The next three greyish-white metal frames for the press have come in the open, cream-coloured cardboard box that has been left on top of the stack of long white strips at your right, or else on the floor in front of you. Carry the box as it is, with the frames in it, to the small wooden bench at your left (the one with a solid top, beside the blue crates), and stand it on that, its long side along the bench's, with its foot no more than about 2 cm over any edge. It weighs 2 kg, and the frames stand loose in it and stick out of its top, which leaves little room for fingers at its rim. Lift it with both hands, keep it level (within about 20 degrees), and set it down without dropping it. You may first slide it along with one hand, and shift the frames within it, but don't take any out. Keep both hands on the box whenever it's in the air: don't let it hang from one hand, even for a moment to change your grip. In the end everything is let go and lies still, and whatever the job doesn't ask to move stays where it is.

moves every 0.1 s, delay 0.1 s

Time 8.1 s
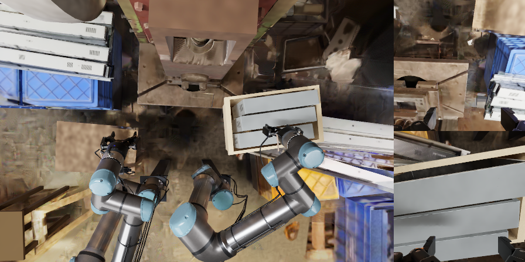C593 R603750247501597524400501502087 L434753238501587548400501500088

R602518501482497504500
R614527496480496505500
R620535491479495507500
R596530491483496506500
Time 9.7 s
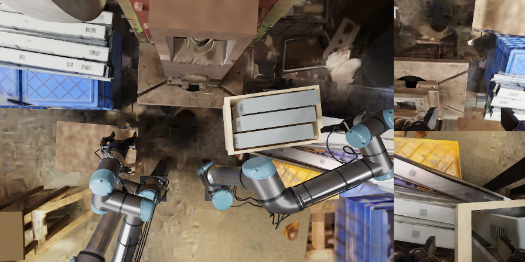C593 R671773239486597482401485495087 L434753238501587548400501500088

hold
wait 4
L507500505499500499500
L526500519497500496500
L557501538494501492500
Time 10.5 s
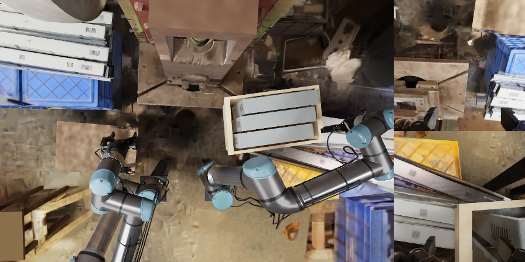C593 R672773239486597482401485495087 L435753239501588548400501500088

L596505558490501488500
L636512572486501485500
L617511559488501488500
L645521559485500487500
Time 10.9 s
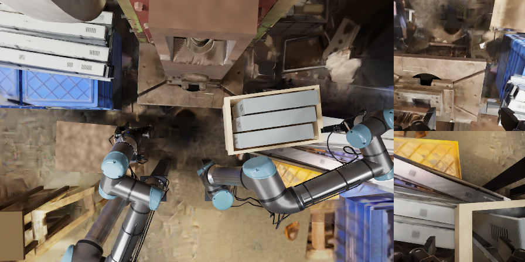C593 R672773239486597482401485495087 L458754253510591540401511500088

L610517541489500491500
L639528540485499490500
L607523528488500493500
L638536525485499493500
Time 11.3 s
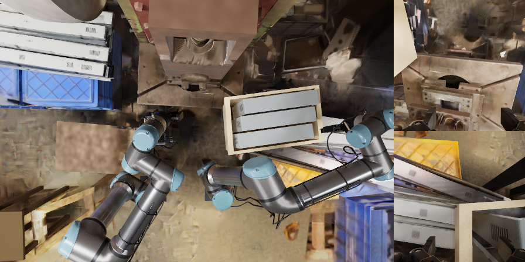C593 R672773239486597482401485495087 L484759263517593532402519499088

L606529516488499495500
L631540510486499495500
L600532505489499496500
L614540499487499496500
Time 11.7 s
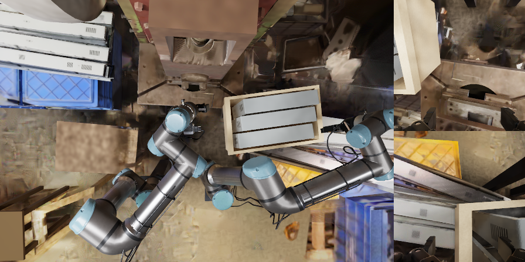C593 R671773239486597482401485495087 L516768269522595520403524495088

L613543494487499497500
L598539492489499498500
L572529492492499499500
L545518494495499500500
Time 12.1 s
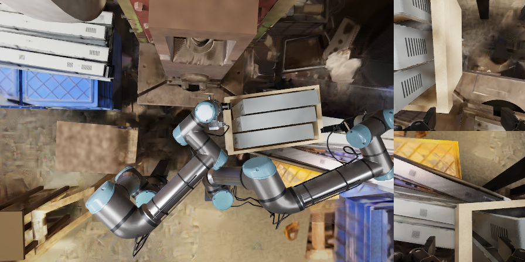C593 R671773239486597482401485495087 L541777268524596511404525492088

L524510496
L512504498
L506502499
L503501500
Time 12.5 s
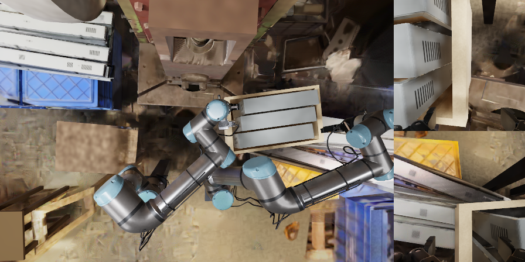C593 R671773239486597482401485495087 L546779267524597509404525491088

hold
hold
hold
hold
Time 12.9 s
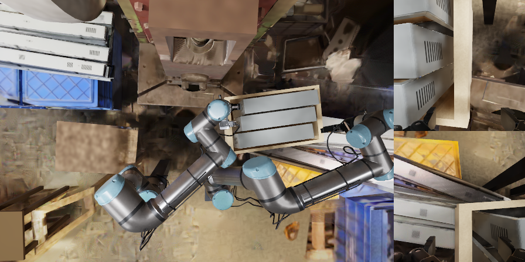C593 R671773239486597482401485495087 L547779267524597508404525491088

hold
R499506499499500502475 L501504500500500499472
R499512499499500504475 L503509500500500499472
R499518498499500506475 L505514499500500499472
R499522498499500507490 L506517499
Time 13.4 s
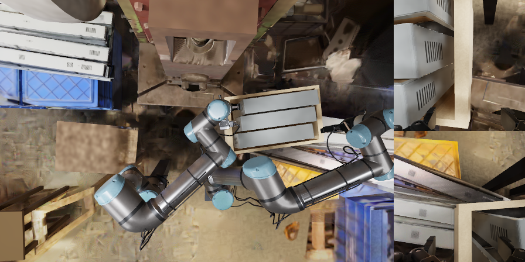C593 R671774239484597481402483495070 L547780267525597508404525491074

R500524497499501508492 L507519499500500500486
R499525497499501509500 L508519499
R499525497499501509500 L508519499
R499524497499501508500 L507519499
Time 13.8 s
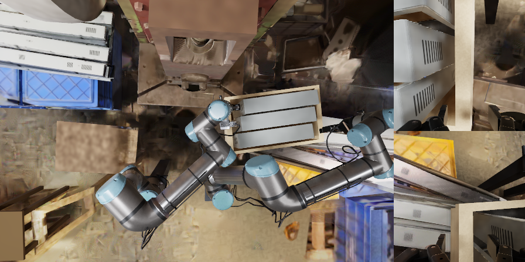C593 R671780239478596481403477495062 L549785267525596508404526491059

R500519498500501506500 L505515499
R499517498500500504500 L505515499
R498516498 L504514499
R497517498 L504515499
